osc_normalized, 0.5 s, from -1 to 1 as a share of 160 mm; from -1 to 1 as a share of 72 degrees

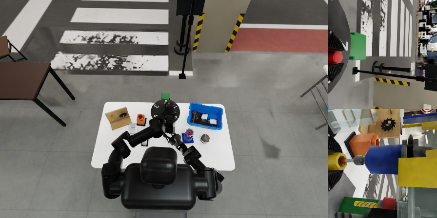R 477 -22 109, 72 68 -17, 69 -73 -1, 24. L 596 -54 346, 94 0 -35, 0 -100 1, 19. Camera -106 -16 1473, 51 0 -86, 2 -100 1

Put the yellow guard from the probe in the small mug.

[-0.188, -0.292, -0.136, -0.028, 0.055, -0.046, 0.79, -0.157, -0.127, 0.000, -0.001, -0.001, -0.106, 0.72]
